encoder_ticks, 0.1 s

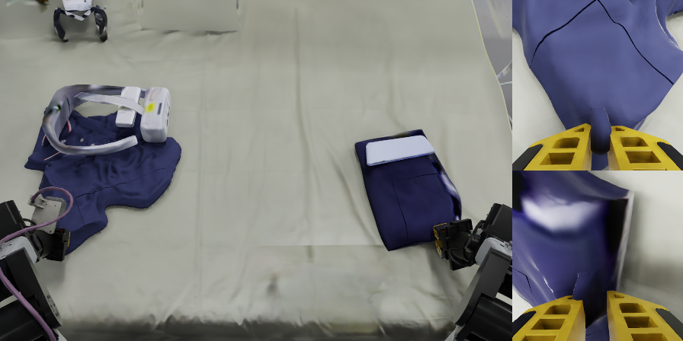R joints -30 100 50 -13 -29 50, 362 -425 47, 59 21 -78, -75 -23 -62, 13. L joints 33 94 44 -10 22 34, 332 454 48, 60 -6 -80, -11 -99 -1, 9. Camera -180 6 1119, 55 0 -83, 3 -100 2
1708,3188,2622,1902,1723,2612,13,2425,3116,2552,1936,2302,2433,9

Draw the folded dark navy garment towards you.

1598,3090,2556,1814,1689,2485,0,2524,3032,2481,1855,2385,2582,0
